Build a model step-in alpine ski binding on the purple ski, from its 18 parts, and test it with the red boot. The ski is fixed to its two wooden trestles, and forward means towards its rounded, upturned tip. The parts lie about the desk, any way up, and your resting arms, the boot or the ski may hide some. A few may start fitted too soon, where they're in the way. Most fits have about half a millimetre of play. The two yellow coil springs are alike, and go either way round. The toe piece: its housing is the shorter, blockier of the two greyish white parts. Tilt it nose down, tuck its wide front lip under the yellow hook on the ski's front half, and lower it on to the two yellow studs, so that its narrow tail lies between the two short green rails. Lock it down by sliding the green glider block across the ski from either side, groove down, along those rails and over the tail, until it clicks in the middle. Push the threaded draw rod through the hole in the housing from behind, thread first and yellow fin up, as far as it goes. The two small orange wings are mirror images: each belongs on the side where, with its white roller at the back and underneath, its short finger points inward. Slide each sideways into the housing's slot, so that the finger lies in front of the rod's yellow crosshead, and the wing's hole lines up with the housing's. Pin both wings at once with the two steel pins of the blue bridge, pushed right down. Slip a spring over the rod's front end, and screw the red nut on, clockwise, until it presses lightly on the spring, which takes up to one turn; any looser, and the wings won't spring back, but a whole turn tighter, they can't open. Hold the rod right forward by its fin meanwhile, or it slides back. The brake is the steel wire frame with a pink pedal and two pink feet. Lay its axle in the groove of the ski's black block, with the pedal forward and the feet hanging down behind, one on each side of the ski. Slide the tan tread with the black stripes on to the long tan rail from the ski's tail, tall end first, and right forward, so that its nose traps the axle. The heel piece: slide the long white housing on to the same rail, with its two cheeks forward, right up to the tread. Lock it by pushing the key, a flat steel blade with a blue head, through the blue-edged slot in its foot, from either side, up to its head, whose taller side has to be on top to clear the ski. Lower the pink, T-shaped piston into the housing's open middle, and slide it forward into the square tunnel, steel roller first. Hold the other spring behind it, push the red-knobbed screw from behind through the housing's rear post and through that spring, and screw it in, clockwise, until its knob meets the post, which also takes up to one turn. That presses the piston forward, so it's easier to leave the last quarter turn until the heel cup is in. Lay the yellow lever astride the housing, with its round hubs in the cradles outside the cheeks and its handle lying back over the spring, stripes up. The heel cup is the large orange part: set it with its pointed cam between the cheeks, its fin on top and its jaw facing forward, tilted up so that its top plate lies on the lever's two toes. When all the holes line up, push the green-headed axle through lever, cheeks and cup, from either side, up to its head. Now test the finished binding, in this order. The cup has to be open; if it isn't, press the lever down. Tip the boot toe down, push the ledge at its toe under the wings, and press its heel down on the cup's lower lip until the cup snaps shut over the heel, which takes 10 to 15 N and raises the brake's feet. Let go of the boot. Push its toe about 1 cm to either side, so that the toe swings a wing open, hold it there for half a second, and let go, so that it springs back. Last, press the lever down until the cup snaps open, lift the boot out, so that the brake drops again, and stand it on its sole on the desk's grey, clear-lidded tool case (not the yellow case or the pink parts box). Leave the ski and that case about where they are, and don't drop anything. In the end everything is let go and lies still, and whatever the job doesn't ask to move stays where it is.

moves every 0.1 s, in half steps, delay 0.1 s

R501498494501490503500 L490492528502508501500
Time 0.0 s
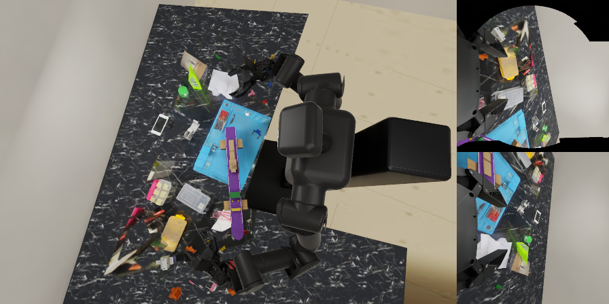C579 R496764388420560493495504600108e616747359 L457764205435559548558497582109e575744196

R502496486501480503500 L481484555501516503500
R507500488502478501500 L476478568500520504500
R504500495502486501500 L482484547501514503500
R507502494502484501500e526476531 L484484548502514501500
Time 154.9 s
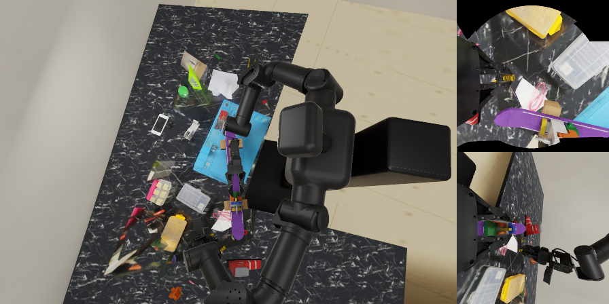C579 R510782249506527404400500493034e541730382 L483801200518598503595482524020e514668176

L531480524502506490500e505492498
L549476532503508484500e504490500
L554472542505510483500
L530480526504508491500
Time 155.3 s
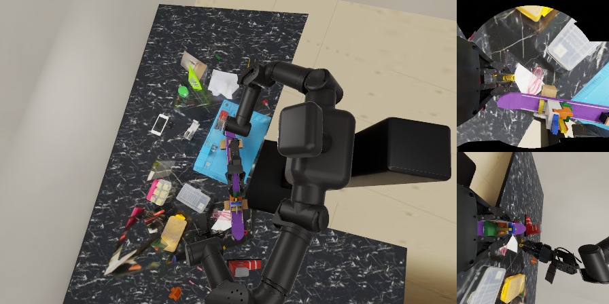C579 R510782249506527404400500493034e541730382 L492797205528596504594472519020e514666177

L532480522503506488500
L550476530503508484500
L555472539503510482500
L533482525502508490500
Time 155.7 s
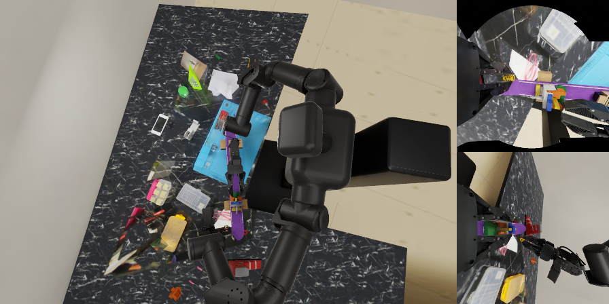C579 R510782249506527404400500493034e541730382 L501792211539592504591461513020e513663179

L527484522502506490500
L538482527503506488500
L538482527503508488500
L534486521503506488500
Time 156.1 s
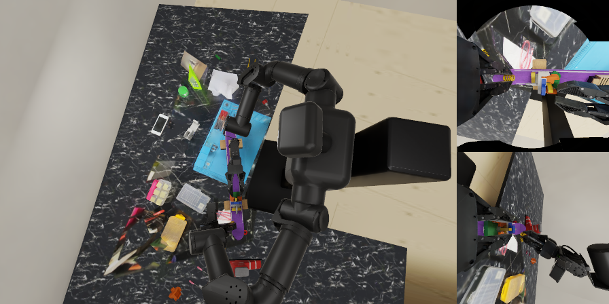C579 R510782249506527404400500493034e541730382 L508789216546589504589454509020e511661180

L525490517501506492500
L519494512500504496500
L511504511
L505512509e494516499
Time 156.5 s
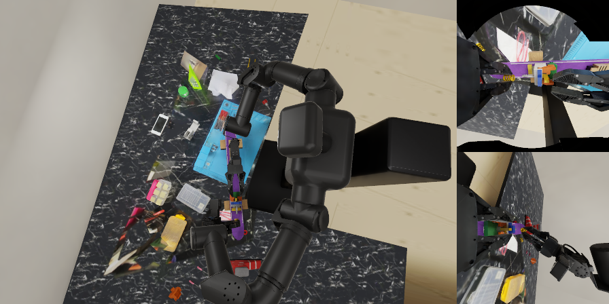C579 R510782249506527404400500493034e541730382 L511788218549587503587451506020e510661182

L506512507e494518499
L501512507501500498500
L501512507
L502510505
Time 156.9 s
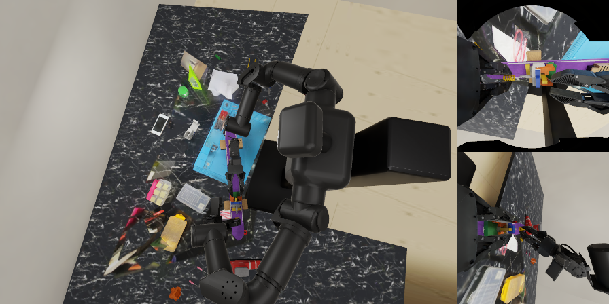C579 R510782249506527404400500493034e541730382 L512790219549587503587451506020e509664182

L502510505
L502508505
L502504505
hold
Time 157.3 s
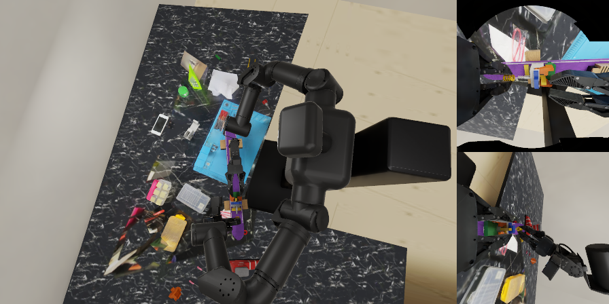C579 R510782249506527404400500493034e541730382 L512792220550587503587450506020e508665183

hold
hold
hold
R502502494498500499490
R505504489498502499490
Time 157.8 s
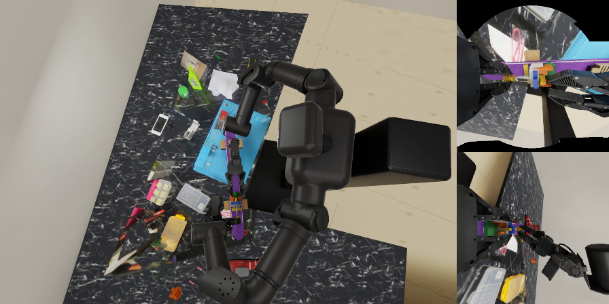C579 R509782249506527404400500493032e541731382 L512792220549587503587450506020e507665183

R507508488498502499493
R508508491
R506508492
R505508489
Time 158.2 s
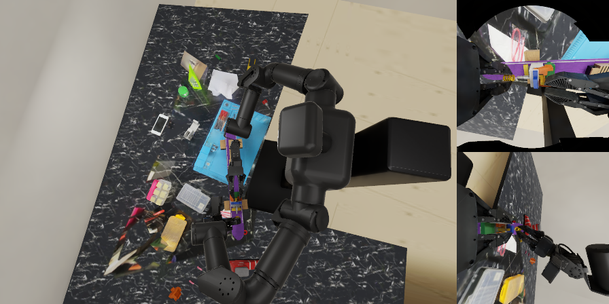C579 R510782247506526404400500494025e541732380 L512792220549587503587450506020e507665183

R505508489
R504506495
R504506500
R504506502
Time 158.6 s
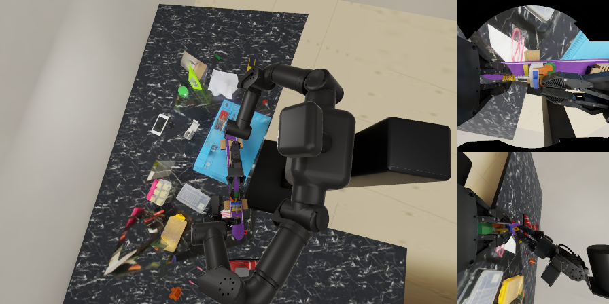C579 R510783245506526404400500494025e540732379 L512792220549587503587450506020e507665183

R504506502
R504506502
R502504501
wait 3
R500502500500500500494
R500502500500500500494
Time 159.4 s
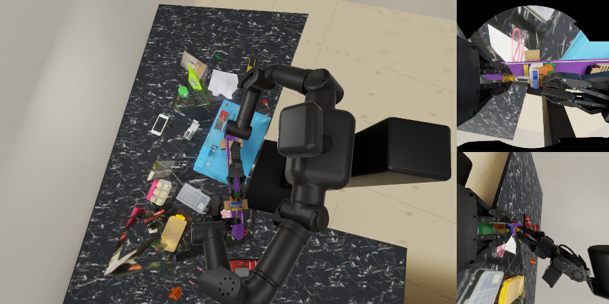C579 R511783245506526404400500494024e541732379 L512792220549587503587450506020e507665183

R500500500500500500488
R500498500500500500488
R501498498500500500490
R501498498500500500492
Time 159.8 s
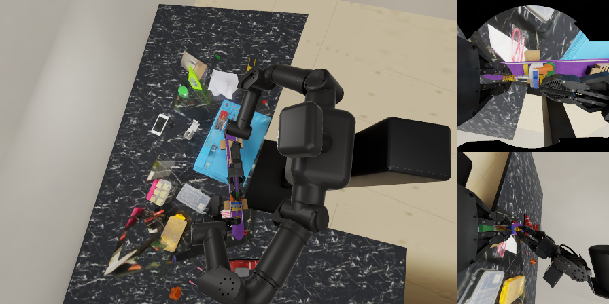C579 R511784245505526404400500494010e541732379 L512792220549587503587450506020e507665183

R500498500500500500494
R500498500500500500495
R500498500498500499495
R502498501498500499495
